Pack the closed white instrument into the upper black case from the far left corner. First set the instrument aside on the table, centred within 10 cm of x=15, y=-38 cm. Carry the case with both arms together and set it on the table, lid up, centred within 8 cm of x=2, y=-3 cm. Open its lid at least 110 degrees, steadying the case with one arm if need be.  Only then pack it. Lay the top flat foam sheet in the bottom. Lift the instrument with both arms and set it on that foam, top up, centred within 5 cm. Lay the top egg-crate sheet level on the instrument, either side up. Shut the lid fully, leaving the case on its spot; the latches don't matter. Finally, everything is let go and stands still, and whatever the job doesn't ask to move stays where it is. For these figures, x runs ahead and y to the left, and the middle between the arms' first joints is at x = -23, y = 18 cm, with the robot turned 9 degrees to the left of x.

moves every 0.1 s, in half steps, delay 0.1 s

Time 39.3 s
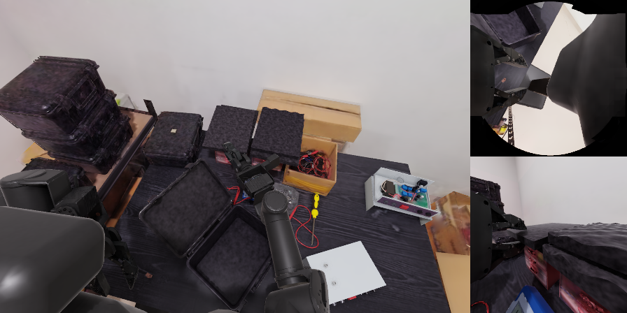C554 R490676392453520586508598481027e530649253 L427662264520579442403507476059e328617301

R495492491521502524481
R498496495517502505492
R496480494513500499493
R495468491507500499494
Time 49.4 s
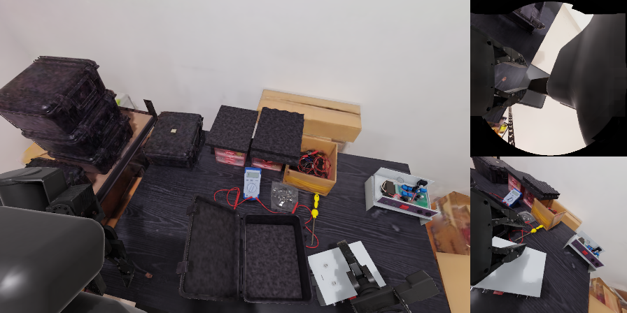C554 R583679291511565575560556443049e527634182 L423659265520578441403507476059e325614299

R448506474470450468500 L475478514
R435510474467448469500 L483484510
R431510472466448471500 L489490506
R426510474466448471500 L494494504
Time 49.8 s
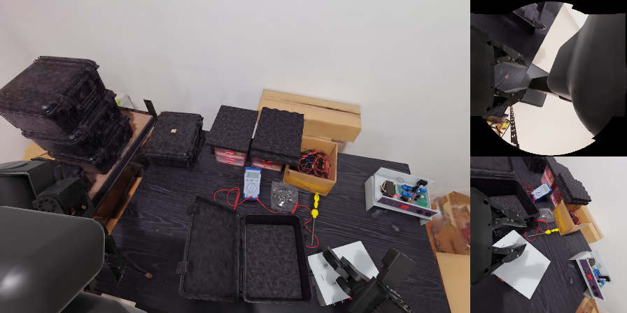C554 R572680286502579561587529460049e535624180 L420656266520578441403507476059e322610297

R426510476466448471500 L497498503
R428508479468450474500
R436508482469454476500e559428524
R458506487477468482500e547432522
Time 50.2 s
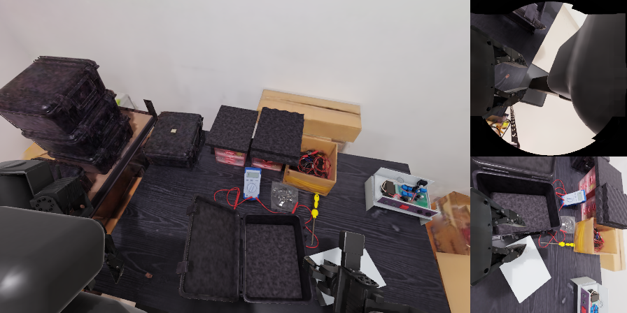C554 R558681282501591543599505488049e543614182 L420655266520579441403507476059e321609296

R472508489485478489500
R489506491493490497500
R495502496
R500502496
